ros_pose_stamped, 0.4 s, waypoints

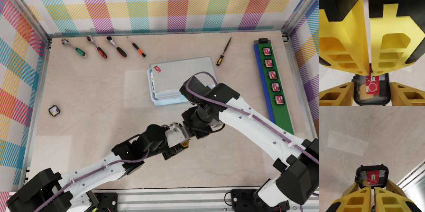R 223 -55 139, -16 26 -95, -92 -39 4, 3. L 212 -33 116, 34 -79 -52, -92 -39 0, 37. Camera 28 38 902, 36 1 -93, -2 -100 -2
right_pose: {position: {x: 0.2228, y: -0.0554, z: 0.1388}, orientation: {x: -0.823, y: 0.547, z: 0.139, w: 0.068}}
right_gripper: {position: 0.0028}
left_pose: {position: {x: 0.2118, y: -0.0335, z: 0.1164}, orientation: {x: 0.727, y: -0.480, z: 0.410, w: 0.271}}
left_gripper: {position: 0.0366}

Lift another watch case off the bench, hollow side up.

right_pose: {position: {x: 0.2162, y: -0.0518, z: 0.1129}, orientation: {x: -0.816, y: 0.553, z: 0.163, w: 0.046}}
right_gripper: {position: 0.0020}
left_pose: {position: {x: 0.2115, y: -0.0336, z: 0.1165}, orientation: {x: 0.726, y: -0.480, z: 0.410, w: 0.272}}
left_gripper: {position: 0.0000}
